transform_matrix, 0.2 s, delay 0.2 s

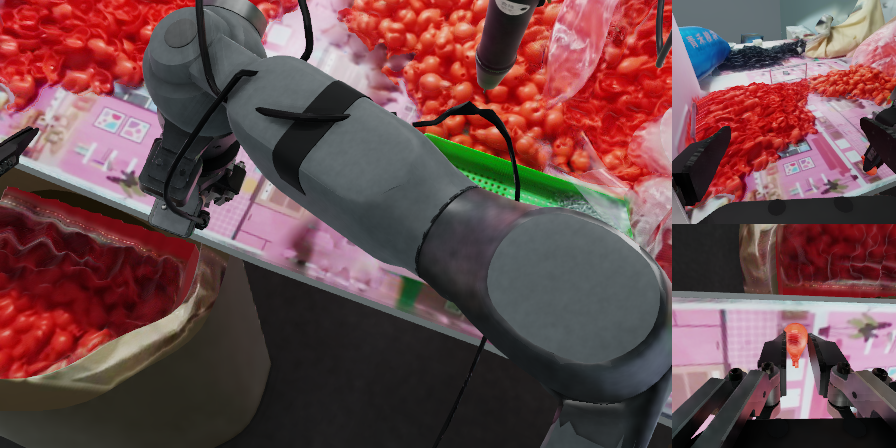R 451 164 18, 0 21 -98, -10 97 21, 20. L 420 320 179, 93 -27 -26, -27 -96 3, 100. Camera 155 -135 959, 33 15 -93, 41 -91 0
right matrix: -0.995 -0.099 0.001 0.451 -0.097 0.972 0.212 0.164 -0.022 0.211 -0.977 0.018; gripper: 0.020
left matrix: 0.261 -0.270 0.927 0.420 -0.048 -0.963 -0.267 0.320 0.964 0.026 -0.264 0.179; gripper: 0.100

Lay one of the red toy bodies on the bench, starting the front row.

right matrix: -0.995 -0.097 0.000 0.451 -0.095 0.972 0.214 0.164 -0.020 0.213 -0.977 0.018; gripper: 0.010
